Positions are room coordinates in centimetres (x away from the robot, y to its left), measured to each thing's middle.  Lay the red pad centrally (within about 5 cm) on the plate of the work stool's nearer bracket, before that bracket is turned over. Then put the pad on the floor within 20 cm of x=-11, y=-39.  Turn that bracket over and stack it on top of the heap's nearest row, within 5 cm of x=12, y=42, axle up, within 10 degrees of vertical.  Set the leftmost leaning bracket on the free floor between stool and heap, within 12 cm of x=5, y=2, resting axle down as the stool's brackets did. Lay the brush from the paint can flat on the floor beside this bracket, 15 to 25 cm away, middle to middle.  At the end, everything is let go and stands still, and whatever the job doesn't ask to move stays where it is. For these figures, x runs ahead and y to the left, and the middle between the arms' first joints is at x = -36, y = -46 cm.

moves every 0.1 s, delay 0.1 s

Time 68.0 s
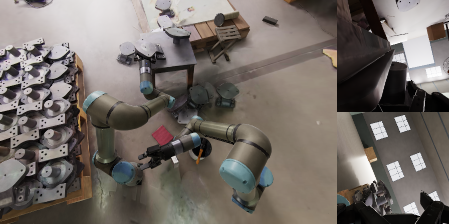C565 R463681268411480458501409541087 L457683452488498599406468488063

L500494499
L500494499
L500495499
L500500500500500500500
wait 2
L500506500
L500507500
L499511500
L500510500
L500515500
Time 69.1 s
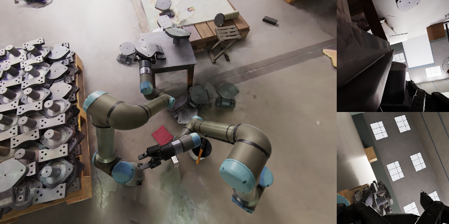C565 R463681268411480458501409541087 L457684451488497599406469487063

L500513501
L500511501
L500507501
L500507501
L501504501
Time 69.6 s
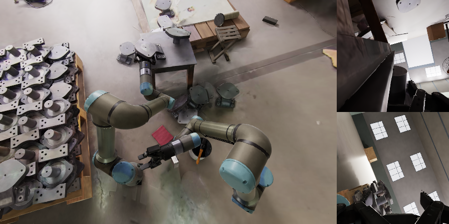C565 R463681268411480458501409541087 L457686452488497599406469487063

L502497501500500500500
L503493501
L502493501
L502495500
L501497500
